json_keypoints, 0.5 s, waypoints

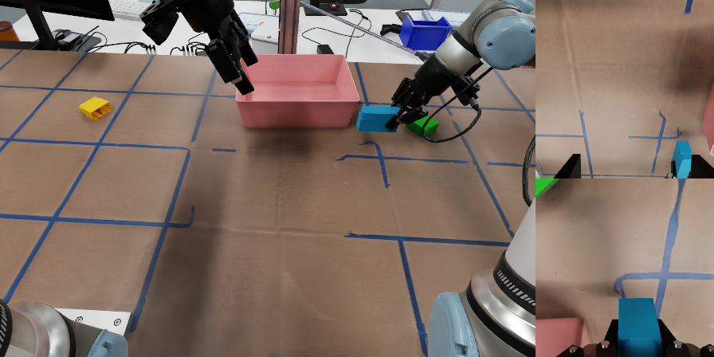R 592 -257 88, -1 46 -89, -100 -1 0, 31. L 441 64 278, 1 -48 -88, 100 1 0, 88. Camera -73 11 588, 67 3 -74, 6 -100 1
{"right": {"points": [593.5, -312.0, 194.1, 617.9, -256.5, 87.5, 567.0, -257.0, 87.6]}, "left": {"points": [439.7, 121.0, 383.8, 494.4, 64.5, 278.4, 386.8, 63.4, 278.1]}}

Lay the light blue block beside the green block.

{"right": {"points": [606.7, -358.1, 172.0, 615.8, -302.2, 65.8, 595.8, -302.4, 65.9]}, "left": {"points": [439.6, 120.8, 383.7, 494.3, 64.3, 278.3, 386.8, 63.2, 277.9]}}
